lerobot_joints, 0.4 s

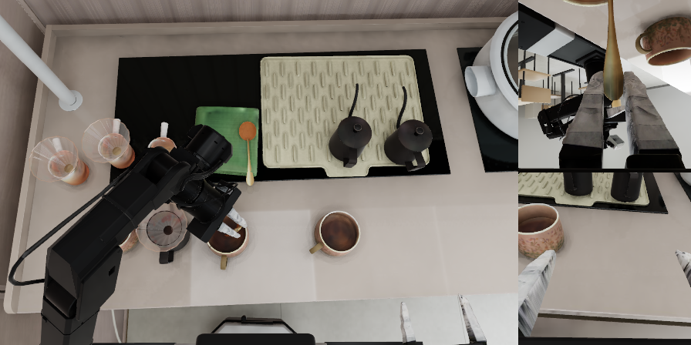R joints 0 2 -2 2 4 -3, 130 -322 136, 98 7 -17, 7 -100 4, 101. L joints -36 123 -116 72 -33 -93, 267 30 139, -28 -52 -81, 83 -55 7, 16. Camera 154 -1 853, 30 -1 -95, 0 -100 1
{"right_j1.pos": -0.2, "right_j2.pos": 1.9, "right_j3.pos": -1.9, "right_j4.pos": 2.3, "right_j5.pos": 3.8, "right_j6.pos": -2.6, "right_grip.pos": 100, "left_j1.pos": -36.4, "left_j2.pos": 122.6, "left_j3.pos": -116.3, "left_j4.pos": 72.2, "left_j5.pos": -32.8, "left_j6.pos": -92.7, "left_grip.pos": 16}

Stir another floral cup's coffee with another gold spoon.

{"right_j1.pos": -0.2, "right_j2.pos": 1.9, "right_j3.pos": -1.9, "right_j4.pos": 2.3, "right_j5.pos": 3.8, "right_j6.pos": -2.6, "right_grip.pos": 100, "left_j1.pos": -35.5, "left_j2.pos": 116.8, "left_j3.pos": -104.2, "left_j4.pos": 67.2, "left_j5.pos": -32.9, "left_j6.pos": -92.0, "left_grip.pos": 0}
